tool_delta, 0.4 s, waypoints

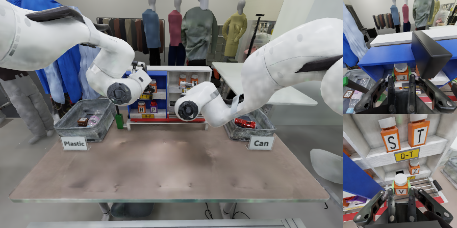R 72 419 731, 3 45 89, 99 10 -9, 39. L -157 314 724, -3 34 94, 100 0 3, 39. Camera 561, 1 55 83, 100 -2 0

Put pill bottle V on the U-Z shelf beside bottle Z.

R504499514505507491462 L500500500500500500461
